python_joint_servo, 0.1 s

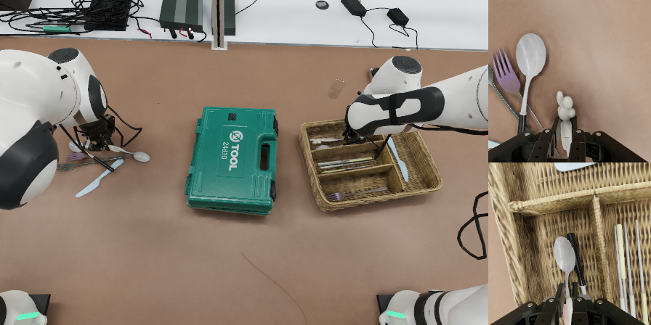R joints 14 22 -3 -129 5 154 94, 546 -393 46, 0 2 -100, -100 -9 0, 15. L joints 123 -41 -139 -121 -49 143 -47, 501 392 13, 0 0 -100, 93 -37 0, 19. Camera -2 2 903, 45 -5 -89, 0 -100 6
right.servo_j([0.238, 0.379, -0.056, -2.246, 0.079, 2.683, 1.642])
right.gripper.move(0.015)
left.servo_j([2.141, -0.714, -2.424, -2.104, -0.858, 2.500, -0.815])
left.gripper.move(0.019)

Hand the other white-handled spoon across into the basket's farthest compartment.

right.servo_j([0.241, 0.358, -0.059, -2.247, 0.072, 2.663, 1.647])
right.gripper.move(0.019)
left.servo_j([2.129, -0.695, -2.408, -2.113, -0.841, 2.491, -0.826])
left.gripper.move(0.000)
